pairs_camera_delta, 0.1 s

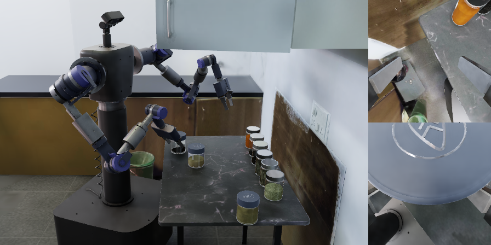R -50 120 2060, 39 59 70, 75 23 -62, 90. L 279 -104 2292, 34 93 16, -43 31 -85, 89. Camera 873, 0 -94 -34

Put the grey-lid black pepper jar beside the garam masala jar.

R: position x=+10 y=+0 z=+14 rotation rx=+0.0 ry=-0.2 rz=-0.6 | L: position x=+2 y=-1 z=-1 rotation rx=+0.0 ry=+0.3 rz=-0.2 grip=+1
